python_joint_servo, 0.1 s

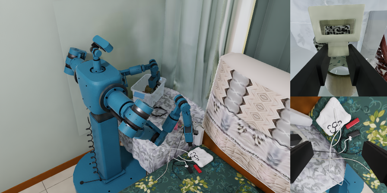R joints 134 -108 92 115 -29 -142 -153, 385 -418 169, 25 -1 -97, -66 -73 -16, 72. L joints 25 103 -66 -36 -7 92 41, 666 299 82, 20 10 -97, -88 -41 -23, 23. Camera -543 -1209 1314, 48 67 -56, 81 -59 0
right.servo_j([2.335, -1.890, 1.606, 2.009, -0.500, -2.474, -2.673])
right.gripper.move(0.072)
left.servo_j([0.438, 1.797, -1.144, -0.635, -0.121, 1.607, 0.714])
left.gripper.move(0.023)

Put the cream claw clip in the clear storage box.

left.servo_j([0.454, 1.784, -1.109, -0.661, -0.147, 1.604, 0.697])
left.gripper.move(0.039)
